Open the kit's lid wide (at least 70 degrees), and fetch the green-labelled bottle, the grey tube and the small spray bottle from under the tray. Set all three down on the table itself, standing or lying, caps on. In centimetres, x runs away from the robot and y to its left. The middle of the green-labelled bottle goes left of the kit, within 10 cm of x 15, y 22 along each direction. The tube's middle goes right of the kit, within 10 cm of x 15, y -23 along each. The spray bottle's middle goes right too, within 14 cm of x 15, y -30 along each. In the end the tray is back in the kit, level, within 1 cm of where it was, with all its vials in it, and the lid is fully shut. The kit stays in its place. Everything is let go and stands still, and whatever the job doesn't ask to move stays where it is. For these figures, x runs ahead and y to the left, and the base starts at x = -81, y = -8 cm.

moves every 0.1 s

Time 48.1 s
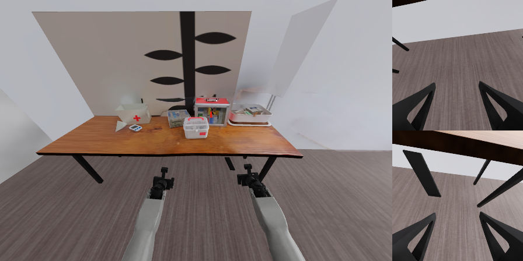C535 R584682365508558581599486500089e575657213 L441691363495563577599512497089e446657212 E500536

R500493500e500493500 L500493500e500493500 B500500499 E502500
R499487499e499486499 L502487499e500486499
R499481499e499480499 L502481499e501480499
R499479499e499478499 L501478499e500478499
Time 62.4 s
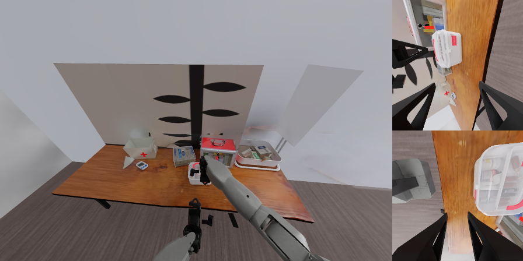C536 R513688360500600500509500600041e572638270 L496696325508553584495585447089e414645206 E500536

B520497503
B520497503
B520496503
B519496503
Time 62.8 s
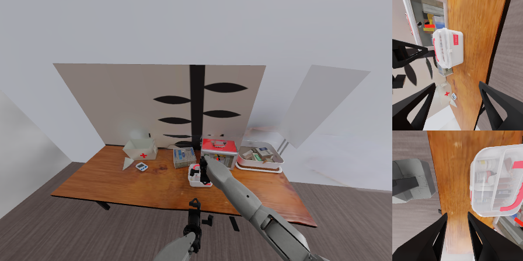C535 R513691361500600500509500600041e573640270 L497698325508553584495585447089e415648207 E500536

B519496503
B519497503
B519497503
B519497503
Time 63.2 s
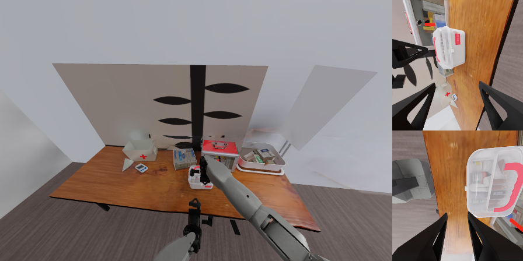C536 R517691359500600500508500600041e577640269 L501698323507553584495585447089e419648204 E500536

B520497503
B520497503
B520497503
B520497503
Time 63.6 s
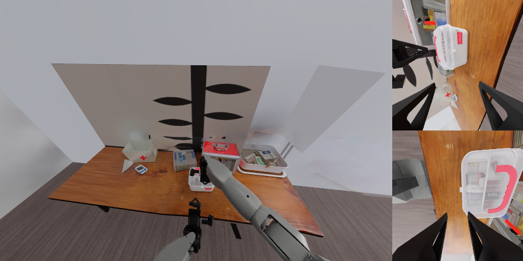C536 R516693359500600500509500600041e576642269 L500700324508553584494585447089e418650206 E500536

B519497503
B519497503
B519497503
B519497503
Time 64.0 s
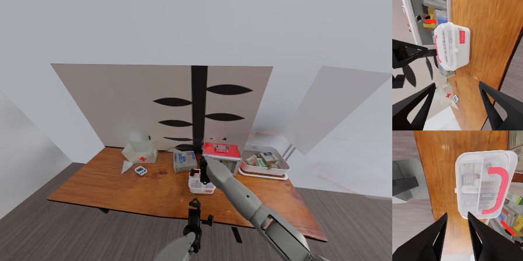C536 R516691358500600500508500600041e576640269 L499698323507553584495585447089e418647204 E500536

B519497503
B520497503
B520497503
B520497503
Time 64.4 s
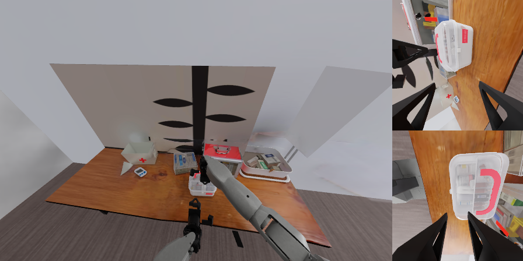C535 R517690358500600500508500600041e577639268 L500698323507553584495585447089e419647204 E500536

B520497503
B519498503
B519498503
B519498503
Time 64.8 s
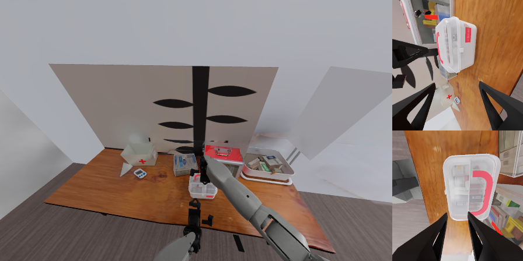C536 R516691358500600500509500600041e575641268 L499699323508553584494585447089e417648205 E500536

B519498503
B520498503
B520498503
B520498503
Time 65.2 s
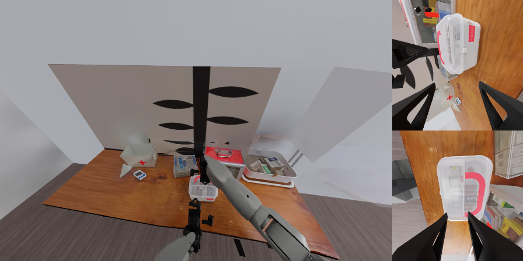C535 R516689361500600500510500599041e574638270 L499697326509553584494585447089e415646209 E500536

B520498503
B520498503
B519499503
B519499503
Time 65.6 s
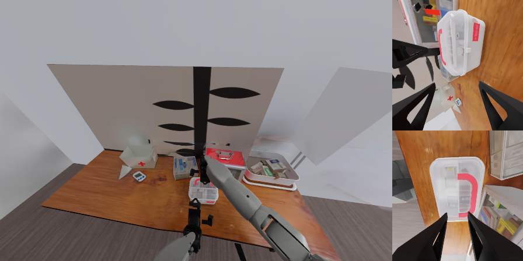C535 R515692361500600500509500600041e574641271 L498699326508553584494585447089e415649208 E500536

B519499503
B515499502
B510500501
B505501500
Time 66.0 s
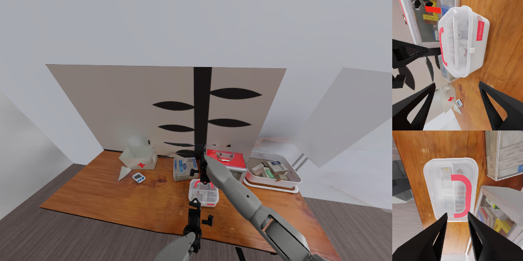C536 R516692359500600500508500600041e577641270 L500699324507553584495585447089e419648205 E500536

hold
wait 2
R497504504 L500500502
R495508508 L500500504
R492515513501499500500 L502502509500499499500e518506492
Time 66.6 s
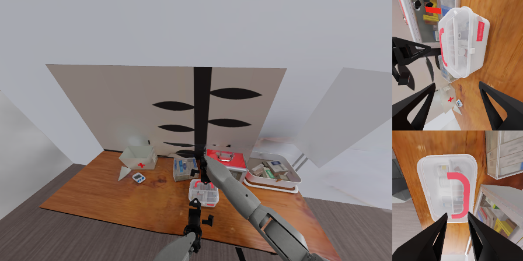C536 R517695361501600500508500600041e575640270 L500699325508553584495585447089e420649205 E500536

R486516514501498501500 L502503514e524508492
R488510509 L503503508
R491509506 L508506503499499500500
R494510507500499500500 L503507507e518505497
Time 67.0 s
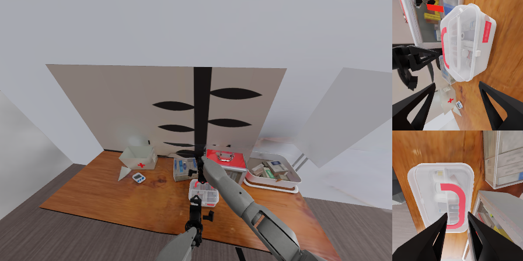C536 R513700365501600501506499600041e569639272 L501700329506553584496585447089e427651204 E500536

R496512508 L500506512e520505497
R496507504 L502500509
R497505502 L503501504
R497505502 L503503504500499499500
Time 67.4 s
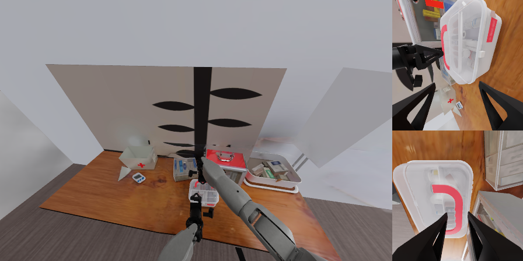C536 R513704367502600500506500600041e566639273 L502701332505553585497585447089e432653203 E500536

R497505502 L501503506e516503496
R498506501 L502502507e517503495
R499504501 L503500505
R499505500 L503502502
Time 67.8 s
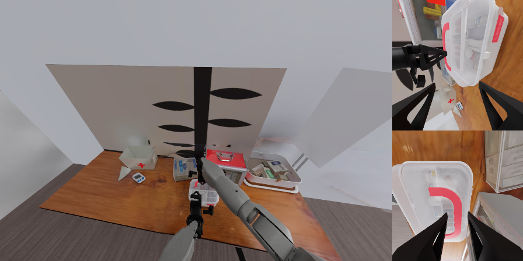C536 R513706367502600500506500600041e565638273 L502701336505552585499585448089e436654203 E500536

R498505500 L501504502
R498504500 L499502502e509501496
R498502500500500501460 Le509501496
R498501501501500500460
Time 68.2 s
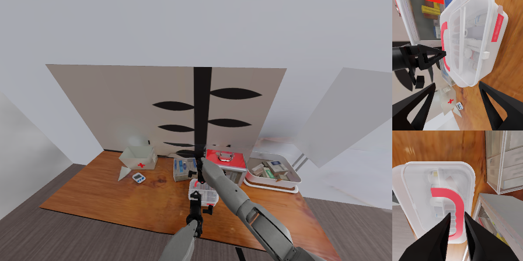C536 R512707367500600500506500600021e564638274 L501702337504552585498585448089e438654202 E500536

R500501502502500500473 L501501498
R501502498500500500486 L501501498
R501502497499499500486
R500502498499499500486
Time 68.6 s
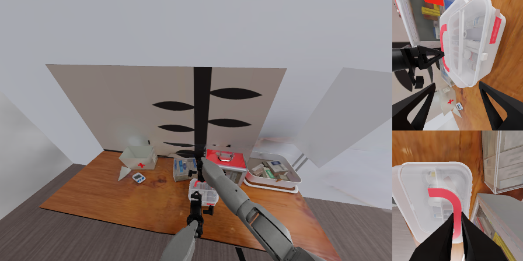C536 R512707368500600501506499600015e564638274 L502702336505553585498585447089e438654202 E500536

R500501498
R501501498
R501501498
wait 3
R500497500497500500490
R500494502495500500490
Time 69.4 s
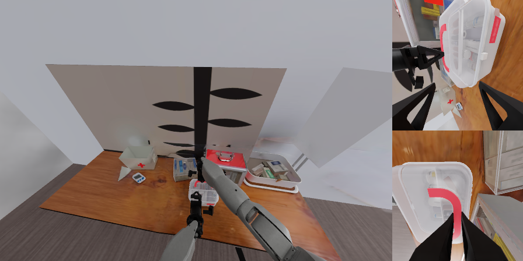C536 R512707368500600499505501600015e563637275 L502702336505553585498585447089e439654202 E500536

R501491506491501500490
R500489509489501500490
R501489509489501500490 L500500505e509501499
R500489509492501501490 L500500510e511502503
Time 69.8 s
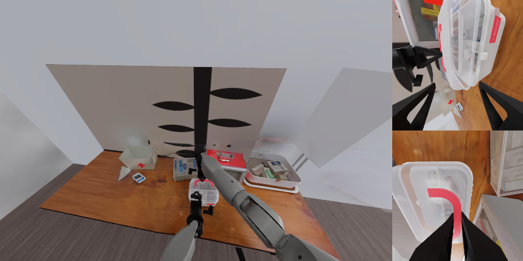C536 R512706369500599485505515599015e559632281 L502703337505553585498585447089e439655202 E500536

R498490507496501501490e499485516 L503500520
R498491505e505490511 L504498530
R499491505 L503495531
R501492505 L503492526
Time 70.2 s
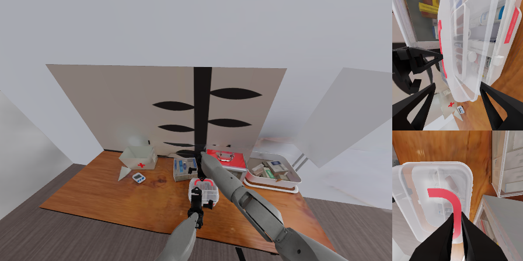C536 R512706370500598483504517598015e559629284 L502704345505554584498584446089e443656208 E500536

R499492504500501501516 L501495513
R499493504500501501516 L501494507
R499494503500501500515 L501495504
R501495505 L501495504
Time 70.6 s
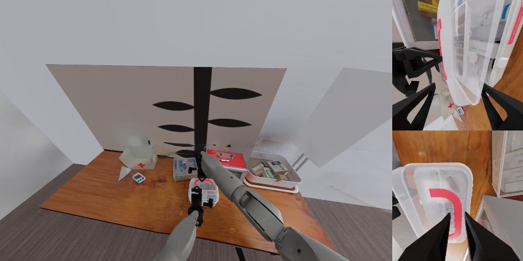C536 R512705370499598482505518598029e559629285 L503704346505554584498584446089e444656209 E500536

R500496503 L501494504
R500498502 L501495503
L500497502
R500488502504500500500 L500498501
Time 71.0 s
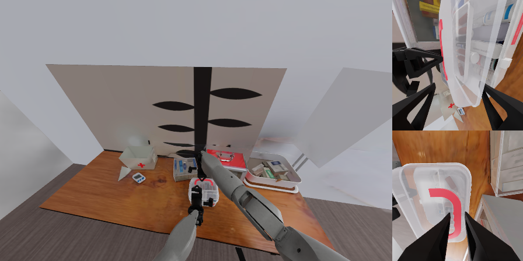C536 R512704370499599483505517598029e561629285 L503703347505553584498585447089e444656210 E500536

R500476504509500500500 L500498501
R523476496510491500500
R545486483508483500500e570514481
R566499473504478499507e584512477
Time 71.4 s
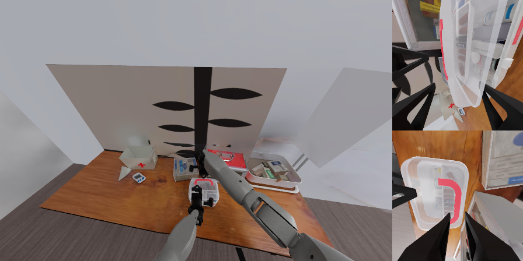C536 R517695370499600495493505600030e574633281 L503703347505553585498585447089e444656210 E500536

R578504468503475499507e591507473
R583503466503471500507e594502468
R585502462503468500500e596497465
R588503458503466500505e598491461 L499496503497500501500
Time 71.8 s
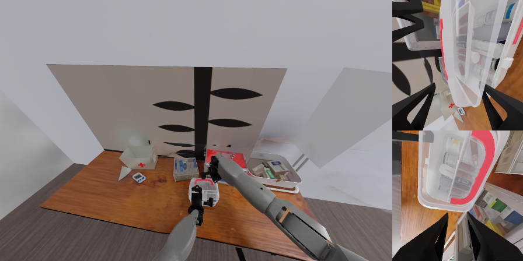C536 R537696362501600497469503595038e596634274 L503703347505554584498584446089e444656211 E500536

R593503455503464500500e600484457 L500493505495500501500
R591503456502462500505e597478458 L501481514489500500490
R588503457502459500500e592473460 L502471521485500500490
R571502463501457500500e577472469 L502461532481500501481
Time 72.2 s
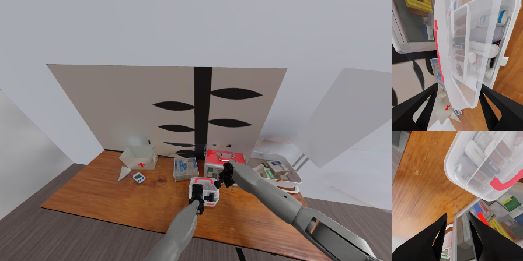C536 R556697354501600500442500581043e617630266 L504700350505571571497571429076e444655220 E500536

R555501470500455500500e561472478 L502457540479500501488
R537500478500456500500e544475488 L502462544477500502490e510486578
R522499488499462499500e527480497 L503468544478500501500e514483577
R509496499500481499500 L503477535482500501500e514484562
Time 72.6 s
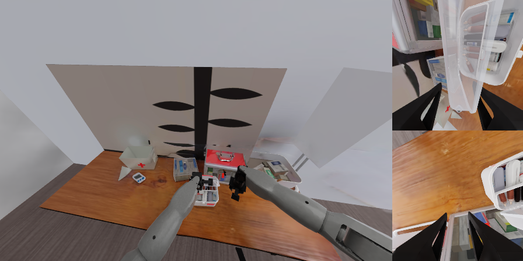C536 R569699346502600498410503543043e632623261 L503690362502586551496552414063e445652242 E500536

R497494505502487501500 L505480537483500500500e517481561
R495496503501492501500 L504484531488500500500e514483547
R499498500500488500500 L504488531488500500500e516481546
R499499500500492500500 L503493522490501501500
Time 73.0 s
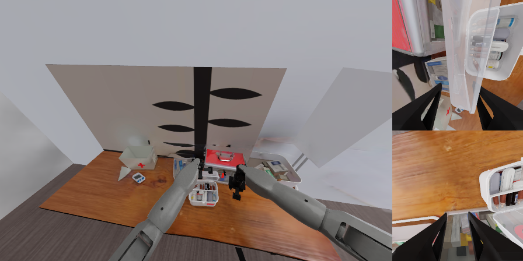C536 R564695345500600500405501530043e629620260 L501683372502594535496535406063e447643259 E500536

R500499500500493500500 L503497522490501501500
R501499501500494500500 L504496524489500500500
R501499501500496500500 L504499519490500500500
R501499501 L505496515495500500500
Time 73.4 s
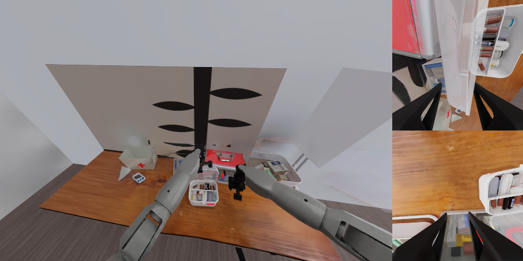C536 R564695345500600500403500524043e629619261 L501682381501597524495524403063e452637271 E500536

L503497506
L502503498
L501504495
L500503496
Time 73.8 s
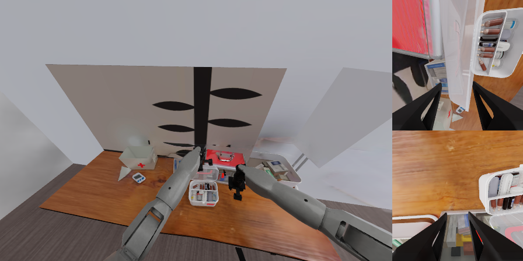C536 R564695345500600500403500524043e629619261 L502681382501597523495523403063e454636273 E500536

L500502497
hold
hold
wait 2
L500493499
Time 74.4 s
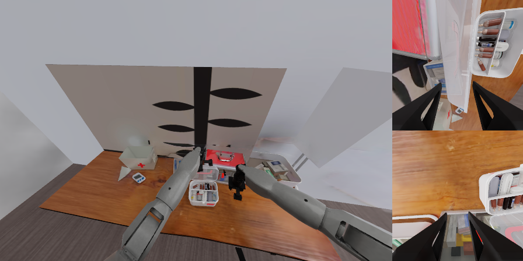C536 R564695345500600500403500524043e629619261 L502682381501598522495522402063e453636273 E500536

L500488498
L500472496502500500500
L499459494504500500500
L497464476507500500490
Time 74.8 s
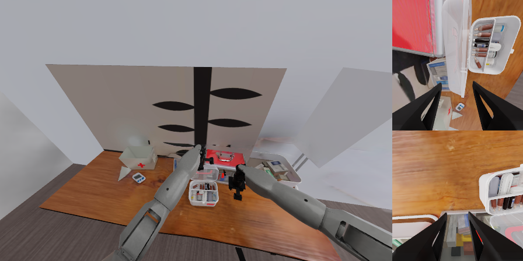C536 R564695345500600500403500524043e629619261 L503671378503597524495524403061e450637271 E500536

L496478459509500500490e461513469
L495510446505501500484e462517458
L492532447502500501490
L492547465497499501488
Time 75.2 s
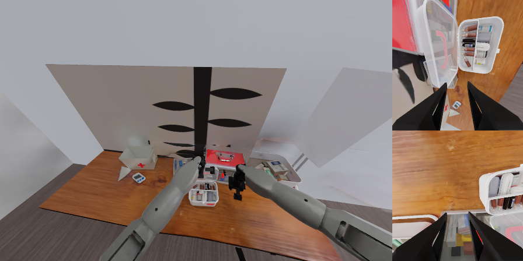C536 R564695345500600500403500524043e629619261 L502675360502595530495530405041e440643259 E500536

L497554478494500501494
L500556488492500500490
L503555488492500500494
L504547489493500500493
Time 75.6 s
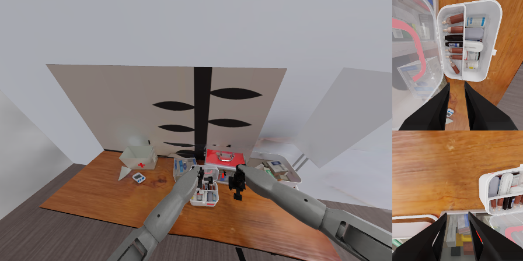C536 R564695345500600500403500524043e629619261 L500696355501598521494521402029e442646253 E500536

L502539490494500500500
L502524494496500500500
L502514497
L502504500
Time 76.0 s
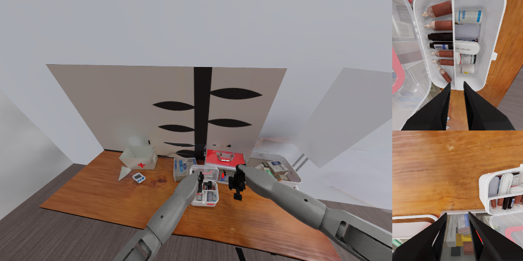C536 R564695345500600500403500524043e629619261 L500706353501599516495516401026e444647252 E500536

Le498498503
L501498501e497497503
L500498501
L497497504
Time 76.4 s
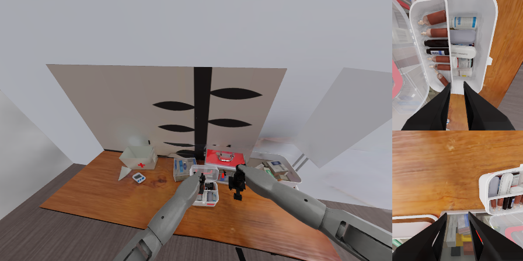C536 R564695345500600500403500524043e629619261 L503707351502599515493515401026e444647251 E500536

L497496504
L499497503
L500498501
hold
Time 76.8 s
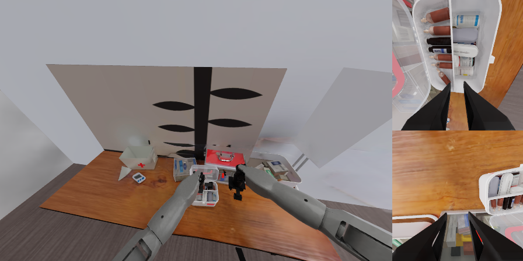C536 R564695345500600500403500524043e629619261 L502706352502599516494516401026e444647252 E500536

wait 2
L499508505499499500500
L498515508
L497518508
L502510504
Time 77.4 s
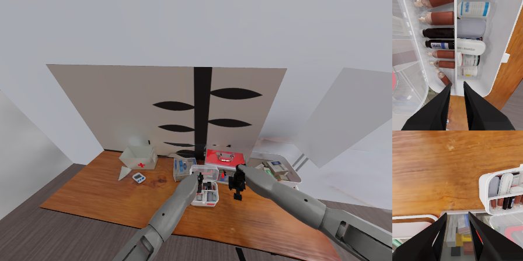C536 R564695345500600500403500524043e629619261 L499712355500599515495515401026e446646253 E500536

L503508502
L503507503
L502508502500499500500
L502506501
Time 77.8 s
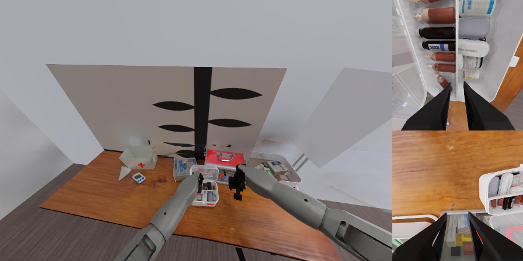C536 R564695345500600500403500524043e629619261 L500715356500599515496515401026e447646254 E500536

L503505501
L502505501
L502506501
L502505501
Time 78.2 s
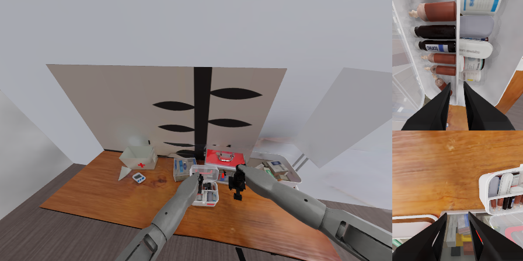C536 R564695345500600500403500524043e629619261 L500718356500599516496516401026e449646254 E500536

L503502500500501499474
L503500500500501499474
L502499500500500500488
L502499499
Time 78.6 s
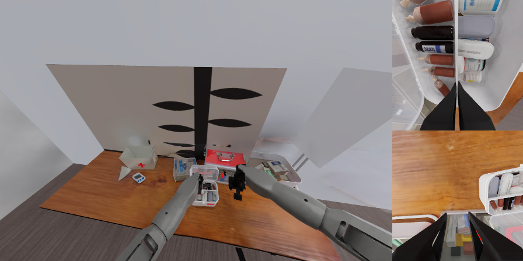C536 R564695345500600500403500524043e629619261 L500718356500599516496516401002e449646254 E500536

L502499499
L503499499
L502499500
L502499500
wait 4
L501496499
L500493498
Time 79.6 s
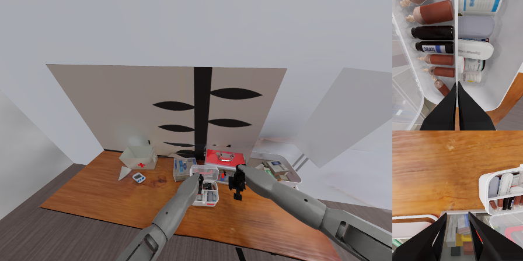C536 R564695345500600500403500524043e629619261 L500718356500599515496515401002e449646254 E500536

L499485496
L498478495
L494472490
L487471484
